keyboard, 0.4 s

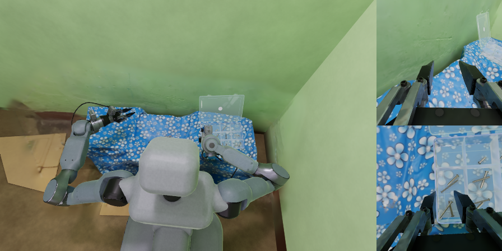R 135 1112 538, 0 85 52, 100 -2 3, 30. L -333 1009 672, 80 22 56, 59 -16 -79, 40. Camera 1235, 2 87 49, 100 -3 0

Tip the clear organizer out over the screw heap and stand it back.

R> a8 f2 w5 k1 L> a24 f1 s2 k1
